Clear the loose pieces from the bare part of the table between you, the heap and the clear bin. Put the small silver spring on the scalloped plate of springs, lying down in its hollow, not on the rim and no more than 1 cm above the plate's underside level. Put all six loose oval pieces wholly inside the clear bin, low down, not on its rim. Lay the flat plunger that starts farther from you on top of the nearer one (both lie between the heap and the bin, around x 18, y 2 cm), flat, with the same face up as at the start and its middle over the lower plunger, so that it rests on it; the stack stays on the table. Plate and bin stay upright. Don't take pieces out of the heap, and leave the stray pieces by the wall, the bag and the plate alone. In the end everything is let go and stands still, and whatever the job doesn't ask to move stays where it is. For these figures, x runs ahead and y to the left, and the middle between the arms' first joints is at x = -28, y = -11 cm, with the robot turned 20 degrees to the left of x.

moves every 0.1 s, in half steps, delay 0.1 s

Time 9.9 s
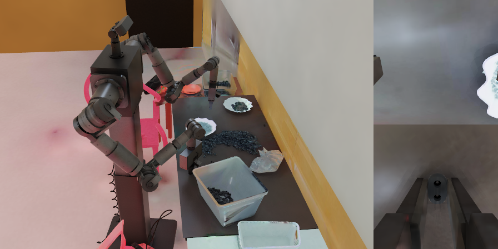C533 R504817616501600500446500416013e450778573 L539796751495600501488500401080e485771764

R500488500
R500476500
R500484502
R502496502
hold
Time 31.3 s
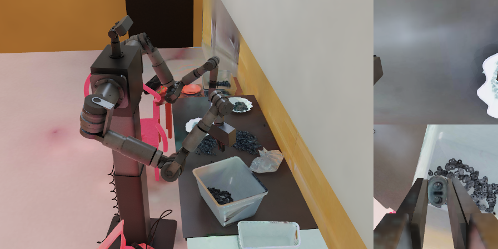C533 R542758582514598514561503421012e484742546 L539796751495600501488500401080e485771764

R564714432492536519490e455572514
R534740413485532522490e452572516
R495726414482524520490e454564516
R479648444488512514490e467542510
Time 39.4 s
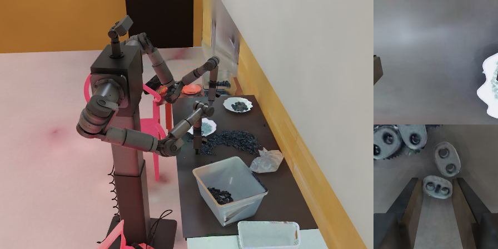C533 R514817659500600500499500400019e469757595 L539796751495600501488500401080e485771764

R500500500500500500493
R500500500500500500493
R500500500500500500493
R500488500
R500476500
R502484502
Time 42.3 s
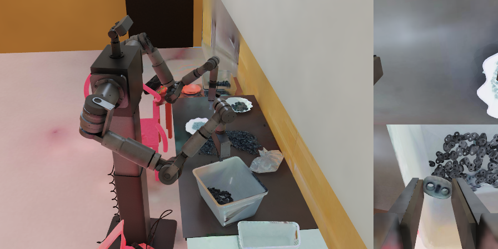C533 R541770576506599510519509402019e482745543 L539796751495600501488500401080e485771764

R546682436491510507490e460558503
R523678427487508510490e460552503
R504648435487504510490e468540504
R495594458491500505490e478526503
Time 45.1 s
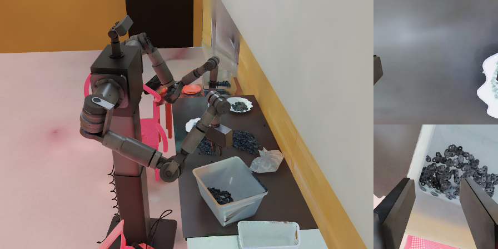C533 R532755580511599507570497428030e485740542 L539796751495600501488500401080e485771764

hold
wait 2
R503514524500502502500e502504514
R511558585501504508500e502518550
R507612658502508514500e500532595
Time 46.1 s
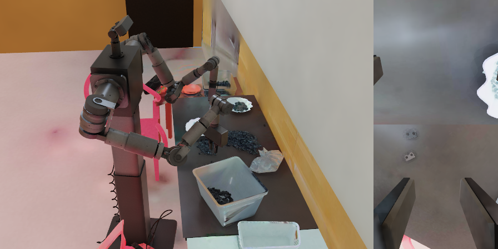C533 R529795635501600504559503419030e482748573 L539796751495600501488500401080e485771764

R423618663492506501500e460518614
R446570599496502499500e473510572
R472526538e487504528
R493504507
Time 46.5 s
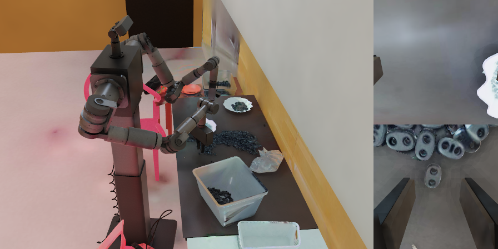C533 R518812657501600501557500418030e477751590 L539796751495600501488500401080e485771764

hold
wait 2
R500506500
R500508500
R500510500
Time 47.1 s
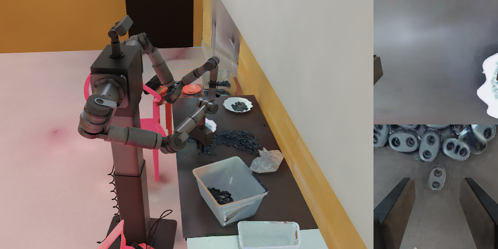C533 R518813657501600501556500417030e477751591 L539796751495600501488500401080e485771764

R500508500
R500508500
R500508500e487510510
R498506500e485512510
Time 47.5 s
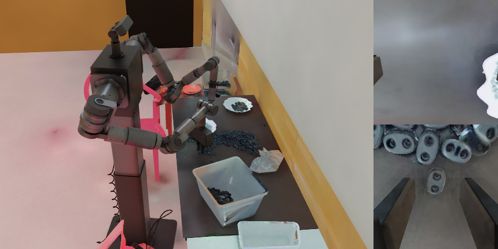C533 R520814656502600500556499417030e476752591 L539796751495600501488500401080e485771764

R495506505
R498508500
R500508500
R500506500
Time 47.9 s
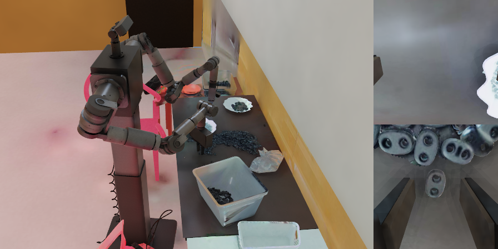C533 R519816657501600500556500417030e474753592 L539796751495600501488500401080e485771764

R500506500
R500506500500498500500
R498508500
R498506500e491508507
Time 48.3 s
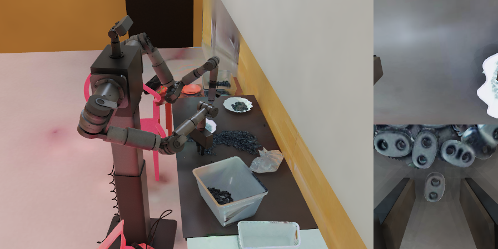C533 R519817657501600501557500418030e474754592 L539796751495600501488500401080e485771764

Re491506507
R496500502
hold
hold
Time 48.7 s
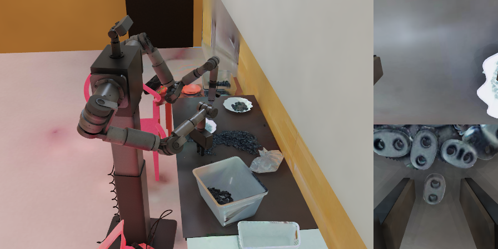C533 R519817657501600500557500418030e473755593 L539796751495600501488500401080e485771764

hold
R500500500500500500477
R500500500500500500477
R500500500500500500494
R500500500500500500495
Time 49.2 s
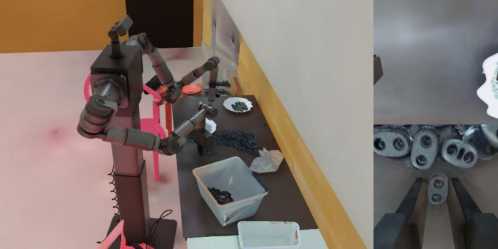C533 R519817657501600500557500418013e473755593 L539796751495600501488500401080e485771764

R500500500500500500495
R500500500500500500495
R502488500
R500476500
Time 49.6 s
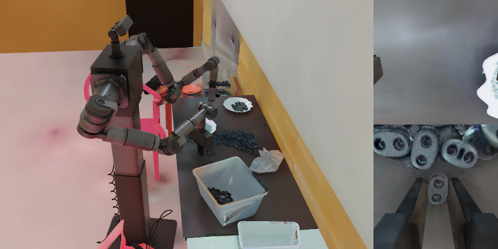C533 R518817657500600500557500418013e473755593 L539796751495600501488500401080e485771764

R500484502
R502496502
hold
hold
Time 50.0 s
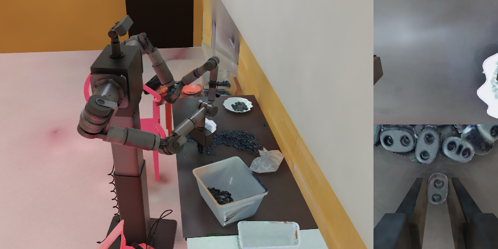C533 R518815657501600500557500418013e474754591 L539796751495600501488500401080e485771764

R510486485e507496491
R538450445502502500490e520492465
R571402390503506496490e536484429
R591358338505510491490e546474400
R596326297506514487490e548464379
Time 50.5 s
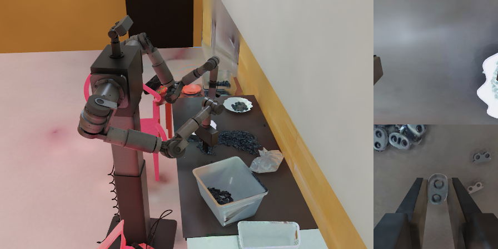C533 R529796636502600502555500417013e479750580 L539796751495600501488500401080e485771764

R582312268508518483490e542456366
R555308261507518479490e532450365
R524332285505518477490e519452381
R503370330502516482490e511460406
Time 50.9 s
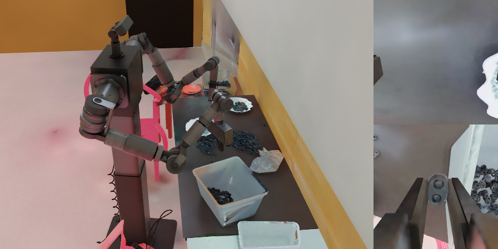C533 R540757589516599505545498411013e486742557 L539796751495600501488500401080e485771764

R497420394501512488490e505472439
R499470458501506494490e501490474
R503494490
hold
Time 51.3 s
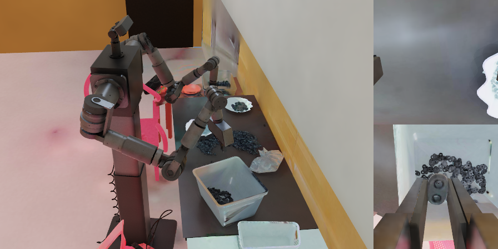C533 R539747576521598505540495409013e487738547 L539796751495600501488500401080e485771764

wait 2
R512520499502502502490e495512505
R543576493505506505490e482538518
R564654480506508513490e464568535
R550724466501506522490e449584547
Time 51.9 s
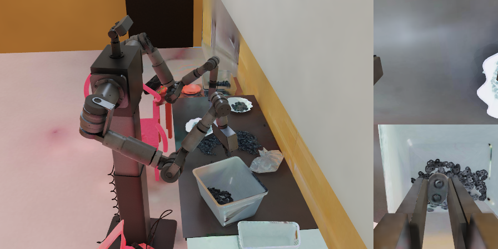C533 R549763573519598506537498407013e483745550 L539796751495600501488500401080e485771764

R511760456494502529490e442584550
R475742461489496528490e445570543
R461666481493494521490e461546529
R475570495497498510490e483518512
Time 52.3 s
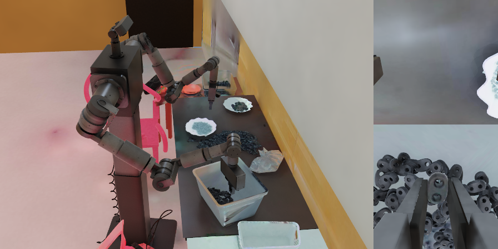C533 R548809564501600499539499408013e474758558 L539796751495600501488500401080e485771764

R494514501
hold
hold
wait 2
R500500500500500500523
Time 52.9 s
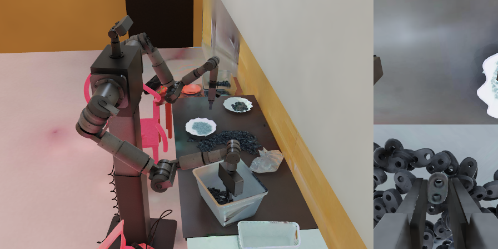C533 R548811564501600499539499408013e473760559 L539796751495600501488500401080e485771764

R500500500500500500523
R500500500500500500511
hold
hold
